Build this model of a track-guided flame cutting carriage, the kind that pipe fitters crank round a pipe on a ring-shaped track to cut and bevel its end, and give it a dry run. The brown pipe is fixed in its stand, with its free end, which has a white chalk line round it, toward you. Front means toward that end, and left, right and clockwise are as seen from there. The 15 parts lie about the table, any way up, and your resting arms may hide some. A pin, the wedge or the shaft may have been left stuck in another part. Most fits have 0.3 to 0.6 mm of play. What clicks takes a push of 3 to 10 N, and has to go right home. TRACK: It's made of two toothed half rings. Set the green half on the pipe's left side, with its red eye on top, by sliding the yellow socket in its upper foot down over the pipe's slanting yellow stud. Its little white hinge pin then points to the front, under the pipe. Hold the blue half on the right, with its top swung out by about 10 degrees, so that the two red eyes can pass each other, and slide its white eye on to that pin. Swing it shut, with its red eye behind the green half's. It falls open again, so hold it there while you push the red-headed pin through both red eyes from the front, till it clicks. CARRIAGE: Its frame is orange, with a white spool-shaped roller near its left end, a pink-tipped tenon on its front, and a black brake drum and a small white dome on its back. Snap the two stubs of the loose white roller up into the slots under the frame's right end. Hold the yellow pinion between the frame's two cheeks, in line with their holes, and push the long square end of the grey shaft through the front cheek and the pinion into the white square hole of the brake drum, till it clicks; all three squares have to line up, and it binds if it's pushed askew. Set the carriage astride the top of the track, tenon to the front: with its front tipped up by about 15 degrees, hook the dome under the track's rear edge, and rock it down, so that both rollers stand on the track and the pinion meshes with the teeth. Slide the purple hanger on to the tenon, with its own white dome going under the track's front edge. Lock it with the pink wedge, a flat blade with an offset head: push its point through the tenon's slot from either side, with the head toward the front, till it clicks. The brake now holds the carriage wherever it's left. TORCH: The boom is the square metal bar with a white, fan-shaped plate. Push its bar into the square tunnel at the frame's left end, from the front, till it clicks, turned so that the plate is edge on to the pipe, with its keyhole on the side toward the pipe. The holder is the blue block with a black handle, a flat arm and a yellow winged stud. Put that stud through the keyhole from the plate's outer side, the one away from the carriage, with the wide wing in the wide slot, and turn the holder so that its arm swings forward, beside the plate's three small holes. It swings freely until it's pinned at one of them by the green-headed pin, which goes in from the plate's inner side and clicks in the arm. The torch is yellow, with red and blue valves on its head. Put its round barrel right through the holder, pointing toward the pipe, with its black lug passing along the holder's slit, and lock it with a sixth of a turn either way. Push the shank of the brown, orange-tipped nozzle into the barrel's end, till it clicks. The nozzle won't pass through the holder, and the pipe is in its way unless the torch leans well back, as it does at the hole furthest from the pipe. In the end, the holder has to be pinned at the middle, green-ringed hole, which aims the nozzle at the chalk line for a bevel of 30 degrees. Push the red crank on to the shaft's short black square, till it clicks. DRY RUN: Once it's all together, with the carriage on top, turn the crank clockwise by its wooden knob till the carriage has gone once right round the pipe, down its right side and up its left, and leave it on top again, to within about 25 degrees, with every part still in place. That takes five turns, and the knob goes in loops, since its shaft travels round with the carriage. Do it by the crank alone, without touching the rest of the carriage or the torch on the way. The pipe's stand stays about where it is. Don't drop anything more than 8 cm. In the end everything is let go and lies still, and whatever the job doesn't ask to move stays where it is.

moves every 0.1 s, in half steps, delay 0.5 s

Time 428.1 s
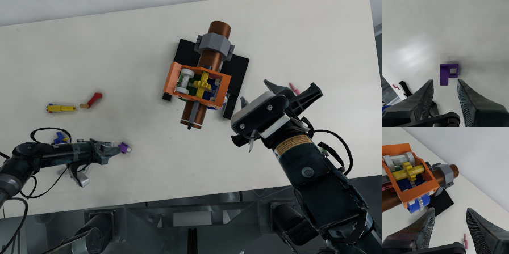C588 R533602272483565574574459554050 L437665238562579502425558531039

L503504497500500500476
hold
hold
hold
hold
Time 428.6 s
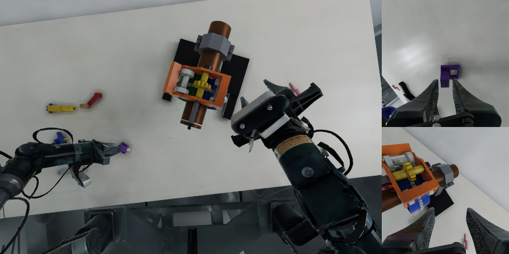C588 R533602272483565574574459554050 L438665237562579502425558531024

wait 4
L500500500500500500540
L500500500500500500540
L500500500500500500528
L500500500500500500508
hold
hold
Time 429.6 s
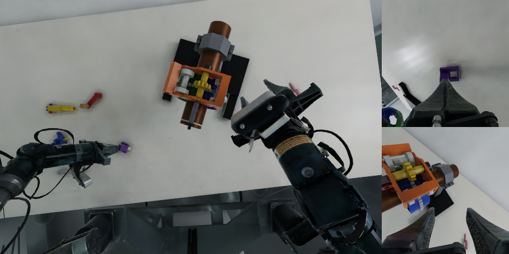C588 R533602272483565574574459554050 L438666237562579502425558531006

hold
L492492500
L486482500
L482474499
L476466499
L473462501
L473462504
L480476503
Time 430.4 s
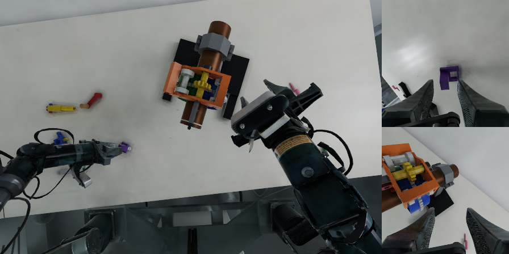C588 R533602272483565574574459554050 L438666237562579502425558531039

L489490503
L493496501
L494496503
L494496503
L494494503
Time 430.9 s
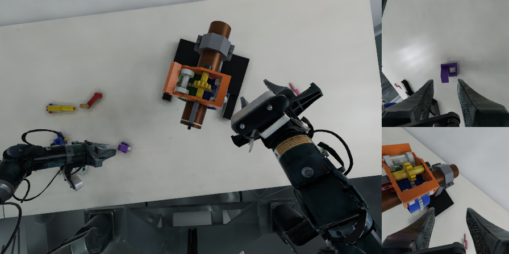C588 R533602272483565574574459554050 L435661236562578501425559531039

L494494503
L494496503
L494496503
L496496501
L499496501
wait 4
L510504501499488501500
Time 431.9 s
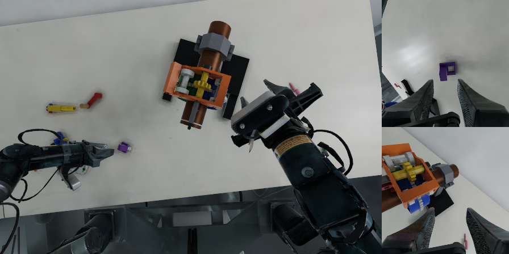C588 R533602272483565574574459554050 L433660237562579501425558531039

L518510501499476501500
L521518501499478501500
L521524501500486500500
L516518501500492500500
L514518500
L516520499
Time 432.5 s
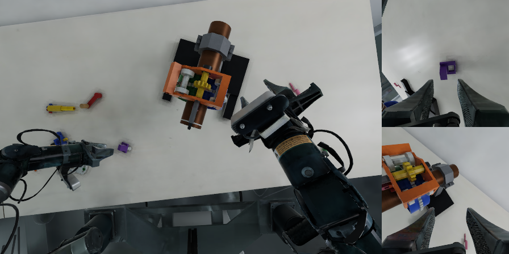C588 R533602272483565574574459554050 L433660237561579503424558529039

L516524499
L511520497
L510518496
L510516496
L511518494
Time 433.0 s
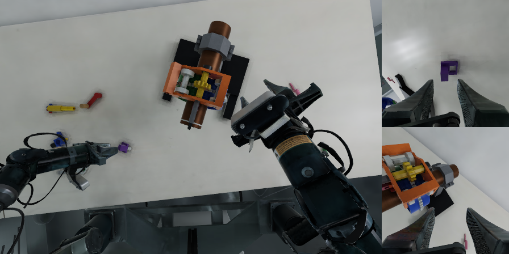C588 R533602272483565574574459554050 L436662238560579508421557523039

L510518496
L508516494
L506512494
L506512494
L506512494
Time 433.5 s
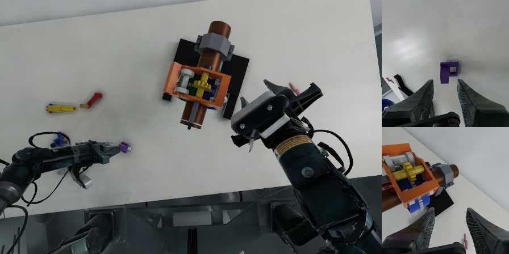C588 R533602272483565574574459554050 L437664238560579508421557523039

L506510494499500499461
L506508494499500499461
L503504497500500500477
hold
hold
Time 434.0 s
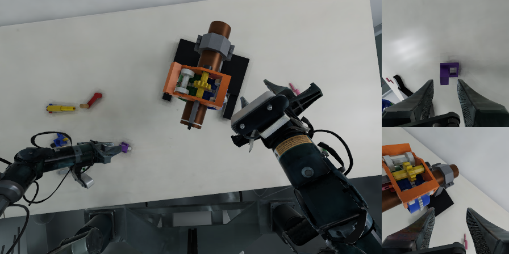C588 R533602272483565574574459554050 L438665238560579508421557523039

hold
hold
hold
hold
hold
